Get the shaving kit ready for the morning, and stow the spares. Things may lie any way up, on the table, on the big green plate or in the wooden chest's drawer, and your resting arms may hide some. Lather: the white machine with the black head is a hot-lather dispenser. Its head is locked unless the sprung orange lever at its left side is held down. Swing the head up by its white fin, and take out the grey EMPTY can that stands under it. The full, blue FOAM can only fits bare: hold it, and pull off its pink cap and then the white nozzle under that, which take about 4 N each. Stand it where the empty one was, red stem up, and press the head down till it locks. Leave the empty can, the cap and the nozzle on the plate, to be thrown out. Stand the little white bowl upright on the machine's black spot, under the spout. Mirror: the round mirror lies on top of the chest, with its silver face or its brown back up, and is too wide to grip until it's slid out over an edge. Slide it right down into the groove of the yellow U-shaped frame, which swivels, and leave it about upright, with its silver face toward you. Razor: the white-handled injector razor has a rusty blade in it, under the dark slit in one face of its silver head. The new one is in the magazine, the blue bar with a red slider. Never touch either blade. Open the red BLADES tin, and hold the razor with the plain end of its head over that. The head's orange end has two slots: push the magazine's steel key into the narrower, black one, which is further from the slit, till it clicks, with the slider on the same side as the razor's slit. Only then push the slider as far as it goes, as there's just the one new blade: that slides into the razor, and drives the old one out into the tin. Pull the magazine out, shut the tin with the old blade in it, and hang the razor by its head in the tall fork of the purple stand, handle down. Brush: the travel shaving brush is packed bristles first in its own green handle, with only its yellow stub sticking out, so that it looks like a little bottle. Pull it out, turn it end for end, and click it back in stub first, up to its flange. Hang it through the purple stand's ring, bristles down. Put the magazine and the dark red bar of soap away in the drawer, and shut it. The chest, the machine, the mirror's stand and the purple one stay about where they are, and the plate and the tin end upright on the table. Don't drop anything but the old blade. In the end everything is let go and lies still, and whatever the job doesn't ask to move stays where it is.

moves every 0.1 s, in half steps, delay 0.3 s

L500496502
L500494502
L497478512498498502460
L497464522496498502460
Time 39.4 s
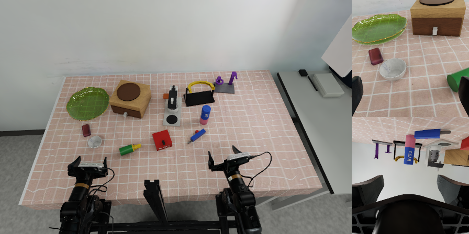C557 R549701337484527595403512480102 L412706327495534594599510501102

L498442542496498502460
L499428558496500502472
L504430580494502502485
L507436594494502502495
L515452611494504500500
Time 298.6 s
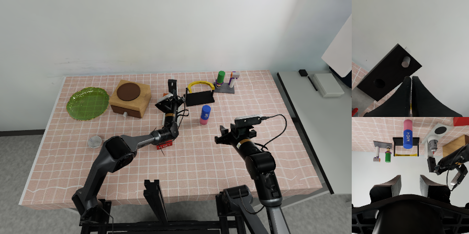C557 R547663343485554583402502481034 L499683406508492599570429489000

R498504498 L494490496
R498504500 L494490496
R498504500 L494490498
R498504498 L496494500
R498504498
R498504500
R498504498
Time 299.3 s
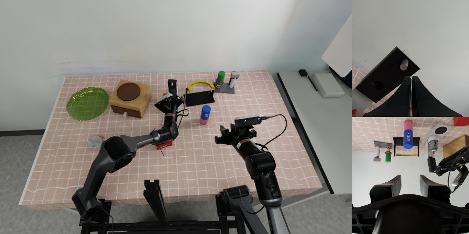C557 R547663343485554583402502481034 L499682405508492599569428488000

R496504498
R498504500
R498504500
R498504498
R498504498
R496504500
R496504498
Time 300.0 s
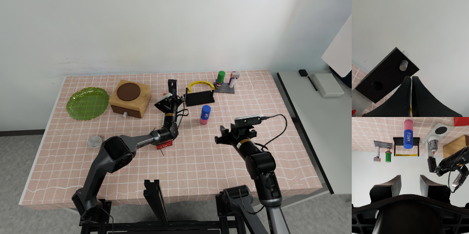C557 R547663343485554583402503481034 L499682405508492599569428488000

R498504498
R498504500
R498504500
R500504500
R500504500
R498504498
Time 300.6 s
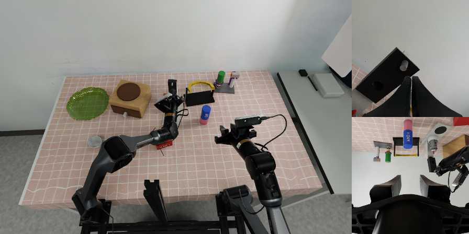C557 R547663343485554583402502481034 L499682405508492599569428488000

R498504498
R498504500
R496506510496498500500 L496506500500502504500
R493508520492498500500 L494512500500502510500
R487522555484498497537 L486534495497508526540
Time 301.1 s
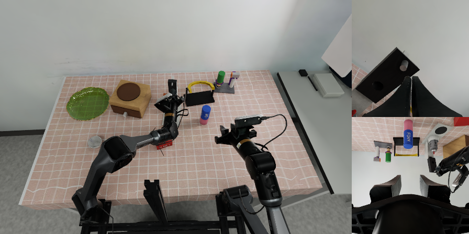C557 R547663343485554583402503481034 L499682405508492599569428488000

R482530589478498495537 L480552491496512542540
R478552621472498493523 L473578487493518558540
R475568641468496492505 L473594485493522566540
R477590645466496492500 L486602493491526568527
R479604641466496492500 L500602502489526568511
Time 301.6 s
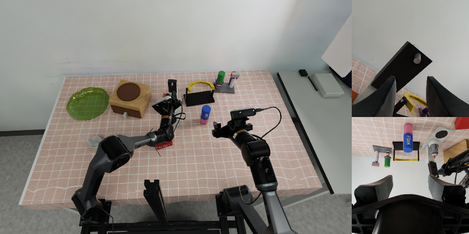C557 R545666352486562577402502480068 L496688404513496599577438487038

R486618625468498494500 L513600515489526564500
R490620614472498497500 L521606523487526563500
R494606590478500497500 L521602525487522555500
R495594570482500497500 L519588525492520548500
R498564544488500499500 L513560517494514534500
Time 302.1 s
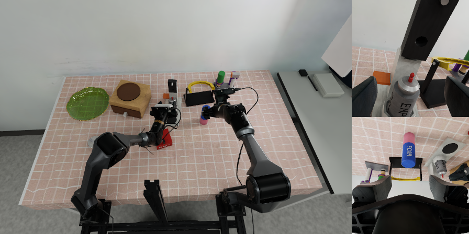C557 R542688380489580558403503478071 L492707403527512596594474477071

R499540528492500500500 L510544510497512524500
R501518516 L508526506499506514500
R500508510 L508516504500504508500
R500504506 L506512502
R500504504 L504510502
